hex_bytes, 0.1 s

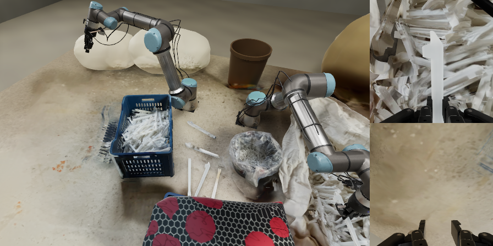R -707 674 1371, -47 87 -15, 47 10 -87, 42. L 684 882 295, 14 99 -2, 98 -15 -16, 17. Camera 1066, 0 72 69, 100 0 0

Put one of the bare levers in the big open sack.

8008008008008008008618007FC7FA7FD80580AFF5
